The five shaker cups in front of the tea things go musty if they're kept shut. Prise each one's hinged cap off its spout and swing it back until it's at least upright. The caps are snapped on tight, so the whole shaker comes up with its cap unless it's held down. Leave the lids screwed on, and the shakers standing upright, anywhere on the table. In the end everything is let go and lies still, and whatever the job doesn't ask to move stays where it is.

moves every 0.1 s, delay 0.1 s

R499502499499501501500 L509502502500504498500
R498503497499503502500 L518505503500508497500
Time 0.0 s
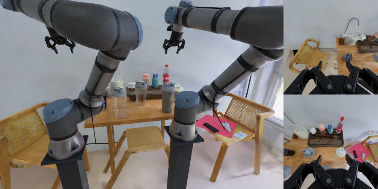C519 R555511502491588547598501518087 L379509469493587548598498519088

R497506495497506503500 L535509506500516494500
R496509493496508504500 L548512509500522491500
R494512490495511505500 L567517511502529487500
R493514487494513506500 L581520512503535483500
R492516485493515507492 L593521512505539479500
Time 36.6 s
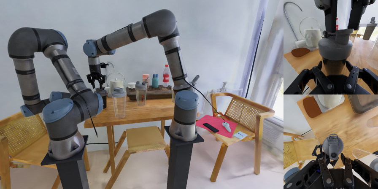C519 R420571482500600501596500473054 L422598490569535564568499427087

R500506500500500500460 L504501504500500501460
R500503500500500500460 L502501502
R501501500498500500460 L501501501500500501460
R502497499496500501466 L501501501500500501460
R501495499490500503466 L501501500500500500460
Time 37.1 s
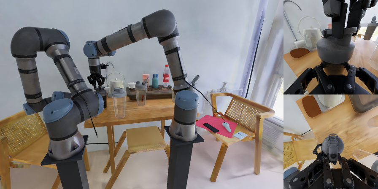C519 R420572482500600500596500473034 L423598491568535564568500427076

R501492499485500505466
R501488500477500507490
R501485501471500509490
R501484502468500510490
R501483503466500510490
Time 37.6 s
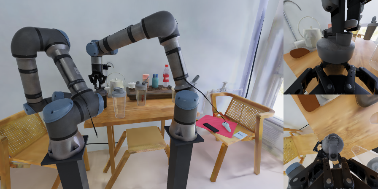C519 R420569482495598479596500473034 L423598491568535564568500427076

R501486504471500509490
R501489503477501507490
R500492503484501505514
R500495502490501503513
R497495491495500502513
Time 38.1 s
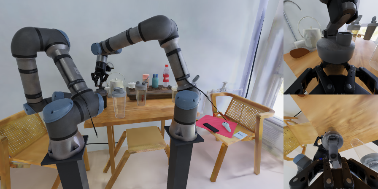C519 R421566483488589455596500473034 L423598491568535564568500427076

R494495481497500501513
R492495473504501501513
R491497469510502501500
R494500476524503502460
R496504485536505503460
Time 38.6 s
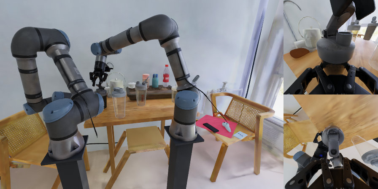C519 R419565477486590458596502472047 L423598491568535564568500427076

R498506494546504504460
R499506500552504505490
R500505506556502506467
R501504509557500507481
R503496513544500506495
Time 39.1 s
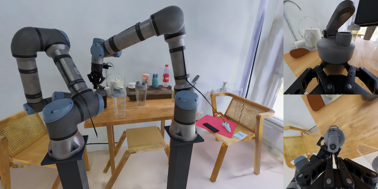C519 R418568476481598507595520475007 L423598491568535564568500427076

R504489516530500504500
R508478524517500503500
R510471531509500501500
R513472541504500501500
R516474550
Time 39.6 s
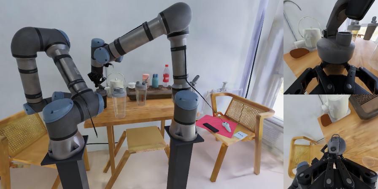C519 R420563482477592532594529482006 L423598491568535564568500427076

R515484549
R514493545
R511501535
R508506526
R505506518
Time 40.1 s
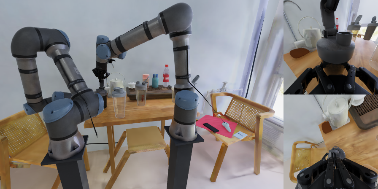C519 R424560495477592532594530482006 L423598491568535564568500427076

R504506512
R502504507
R501503504
R501502502
R501502502
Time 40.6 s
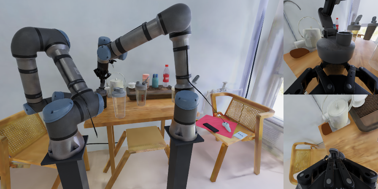C519 R424561498477592532594530482006 L423598491568535564568500427076

R501502501
R501501501
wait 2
R500500499 L499500500500500501514
R500499498 L499500500500500501512
R499494495 L495499496500500501512
R498490493 L491497493500500501512
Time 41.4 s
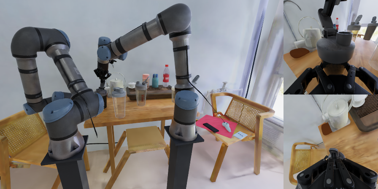C519 R424561498477592532594530482006 L423598491568536564568500427078

R497481490 L483492486500500500510
R496473490 L477488480
R508474480504496497505 L476486471493502499500
R519477470508492493505 L476484464487503498500
R535480456513487489520 L481480453480507498500
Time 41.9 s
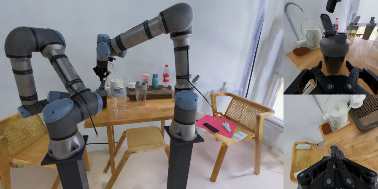C519 R425555494478592533594529484006 L418596485569538562568498427088

R548483445517482486520 L486476443476510499500
R557484439519478485533 L498471437477516501500
R563485435519475485530 L509467434480522502500
R566487434519472486538 L525462436488529504500
R567489433518470487530 L538458439495535505500
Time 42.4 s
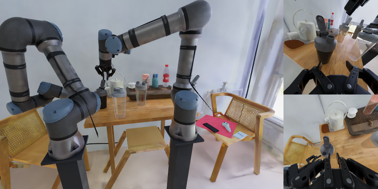C519 R441550477482587545598516508033 L416589467576550541556480420088

R567493433517467489524 L552457446504540504500
R567496433516465491517 L563457452511544503500
R562500437513464494509 L568463465515542501500
R558504441511464496500 L570470476517539498500
R548506450508468498500 L563480489515531496500
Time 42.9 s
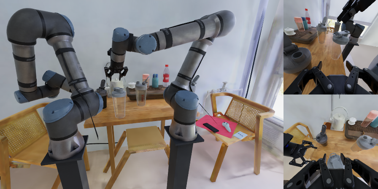C519 R461548457473581551590503543057 L434577454585551510519488402088

R540508458506471499500 L556487498513524495500
R530508468504477500500 L544493503509516495500
R523507476502482501500 L535496505506511495500
R515505483501487501500 L525498505504507496500
R510504489500491501500 L517499504502504497500
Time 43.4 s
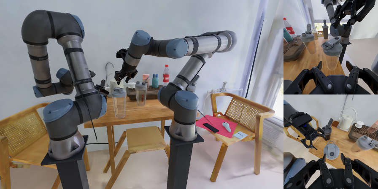C519 R471550446460579547576500565057 L448574454588547498498499400088

R506502493500494500500 L511499503501502498500
R503501496500497500500 L506499502
R502501498 L504499501
L502499501
hold
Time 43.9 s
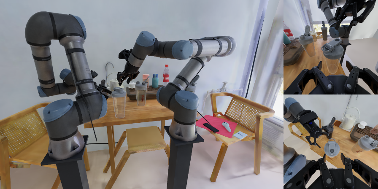C519 R473551445458579545573500568057 L450574454589545497496500400088

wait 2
R497506501 L508503500
R494512502 L515506499
R490519506 L525512498
R487525511 L533516497
R486528514 L536517497
R486529516 L536517497
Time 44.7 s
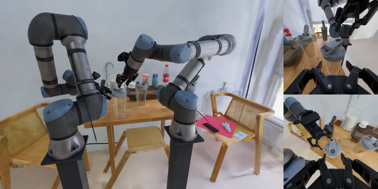C519 R470555446458579545573500568057 L457577454589545497496500400088

R488524514500501500492 L531513497
R490519512500501500492 L525510497
R494513508500501500460 L517506498500501500460
R496508505500500500460 L511504499500501500460
R498504503500500500460 L506503499500500500460
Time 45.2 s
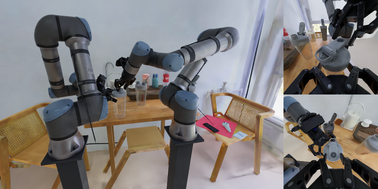C519 R467562449458579545573500568049 L465580454589545496496500400088

R499502502501500500460 L503502500
R499500501499500499460 L501502500500500500460
R500499501498500498465 L501502500500500500460
R500497501493500494465 L501502500500500500460
R499495500488500490465
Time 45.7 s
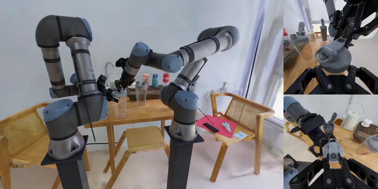C519 R467562450459580544573500568034 L465580454589545496496500400078

R499491501482500484490
R497488502477500480490
R496486503475500478490
R496485503474500478490
R496488503478500481490
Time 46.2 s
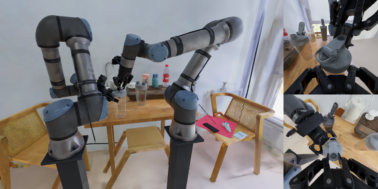C519 R467559450476594526573499568034 L465580454589545496496500400078

R496490503482500485490
R497493503488500490514
R497496502492500494513
R505499494496500497513
R513501486498500499513
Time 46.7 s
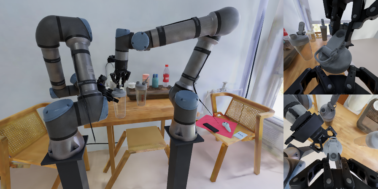C519 R466557450489599512573500568034 L465580454589545496496500400078

R519504480502500502513
R523506476506500505500
R517506483511500510460
R510505490516500514460
R502504498519500518460
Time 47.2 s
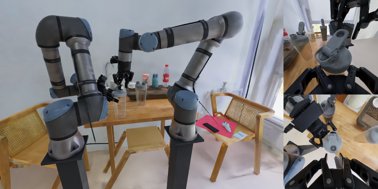C519 R472559445484597517573500568047 L465580454589545496496500400078

R497502503522500520490
R493496507517500516466
R490489510512501511480
R483479518506501507494
R478471524503500503500
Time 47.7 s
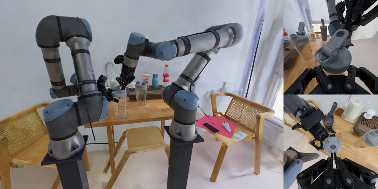C519 R471558446469589533573500568006 L465580454589545496496500400078

R471472532
R467476537
R468488536
R471498533
R477505526
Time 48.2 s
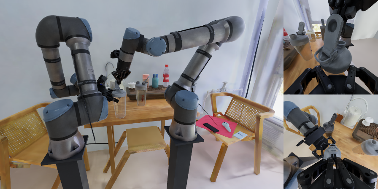C519 R462552455469589534573500568005 L465580454589545496496500400078

R483508519
R489508513
R492507508
R495505505
R497503503
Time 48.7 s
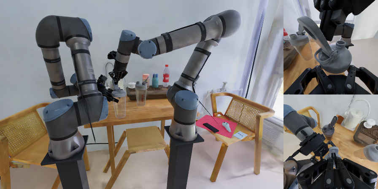C519 R458554460468588534573500568005 L465580454589545496496500400077

R499502502
hold
hold
hold
R500500500 L499501499501500500514
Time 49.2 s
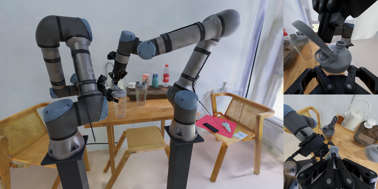C519 R458554460468588534573500568005 L465580454589545496496500400077

R501499499 L499500499501500500510
R503494497 L494499499501500500510
R504490495 L489497500500500500510
R506483494500500501540 L479491501500500500509
R506476493500500501540 L471485501
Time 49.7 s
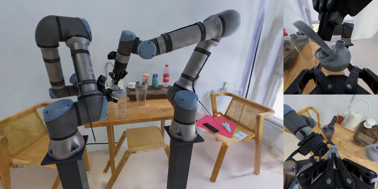C519 R458553459469589534573500568005 L464580454589545496496500400087

R504466494500500501540 L465482502
R503458496500500500540 L463481502
R501458498500500500540 L467483502
R501460499500500500540 L473486502
R500468499500500500540 L481490501
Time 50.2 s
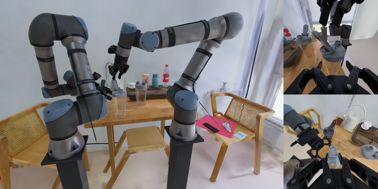C519 R460543458468589534573500568045 L454575454589545496496500400087

R500476499500500500540 L487493501
R500484499500500501538 L492495500
R499490500500500501527 L495497500
R499494500500500501513 L497498500
R499496500 L498499500
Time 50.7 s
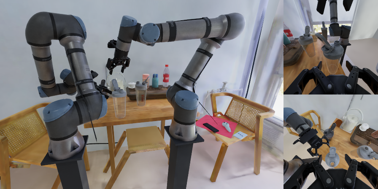C519 R460538458468588534573500568086 L451574454589545496496500400087

R499497500
R500498500
hold
hold
hold
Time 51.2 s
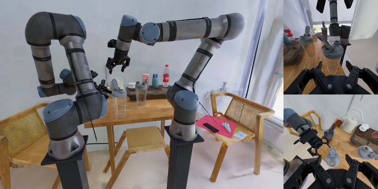C519 R460537458468588534573501568087 L451574454589545497496500400087

hold
hold
hold
hold
hold
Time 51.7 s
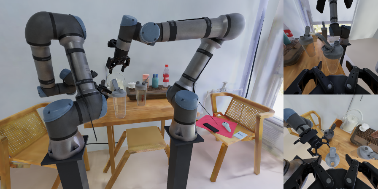C519 R460537458468588534573501568087 L450573454589545497496500400087

hold
hold
hold
hold
hold
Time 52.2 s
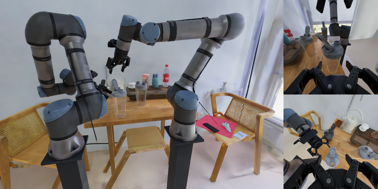C519 R460537458468588534573501568087 L450573454589545497496500400087

done
